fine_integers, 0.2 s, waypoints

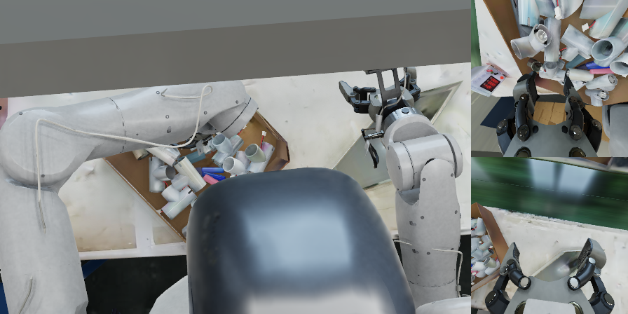R 453 -251 205, 79 10 -60, 15 -99 3, 121. L 397 125 113, 6 37 -93, -63 -70 -32, 49. Camera 126 32 1257, 18 -1 -98, -8 -100 0
45337,-25061,20482,-27678,-2283,-13852,12060,39742,12467,11263,-25996,9490,988,4892

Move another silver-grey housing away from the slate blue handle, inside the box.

45337,-25061,20482,-27678,-2283,-13852,12060,39756,13772,8283,-26045,9443,1198,5032
